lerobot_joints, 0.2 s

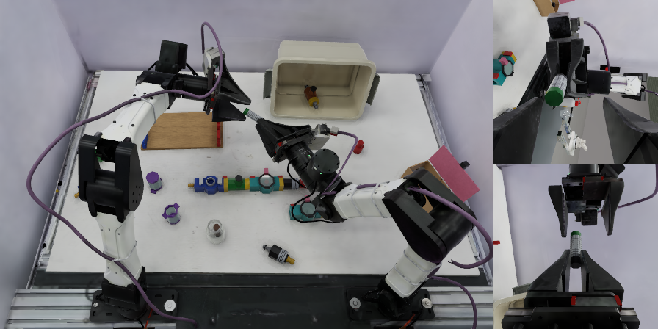R joints 38 97 37 67 8 99, 362 -2 246, 86 50 14, -3 -22 97, 15. L joints -12 115 101 -30 73 -44, 392 47 274, 0 -98 -21, -6 -21 98, 59. Camera -184 49 954, 52 -1 -85, -1 -100 1
{"right_j1.pos": 38.3, "right_j2.pos": 97.4, "right_j3.pos": 37.4, "right_j4.pos": 67.4, "right_j5.pos": 8.4, "right_j6.pos": 99.1, "right_grip.pos": 16, "left_j1.pos": -12.3, "left_j2.pos": 115.1, "left_j3.pos": 100.7, "left_j4.pos": -30.0, "left_j5.pos": 72.6, "left_j6.pos": -43.9, "left_grip.pos": 63}

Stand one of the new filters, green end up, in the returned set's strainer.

{"right_j1.pos": 38.3, "right_j2.pos": 97.4, "right_j3.pos": 37.4, "right_j4.pos": 67.4, "right_j5.pos": 8.4, "right_j6.pos": 99.1, "right_grip.pos": 0, "left_j1.pos": -12.7, "left_j2.pos": 116.5, "left_j3.pos": 100.2, "left_j4.pos": -28.9, "left_j5.pos": 71.4, "left_j6.pos": -44.7, "left_grip.pos": 63}
